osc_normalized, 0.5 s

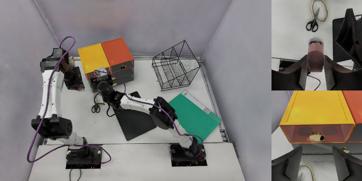R 397 214 223, 93 36 -8, 36 -93 -2, 63. L 299 306 274, 34 -7 -94, 29 -94 18, 28. Camera -162 9 970, 53 -1 -85, -2 -100 0

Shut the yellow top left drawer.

[-0.004, -0.001, -0.003, -0.001, 0.001, 0.000, -0.37, 0.001, 0.004, -0.001, -0.001, 0.001, 0.002, 1.00]
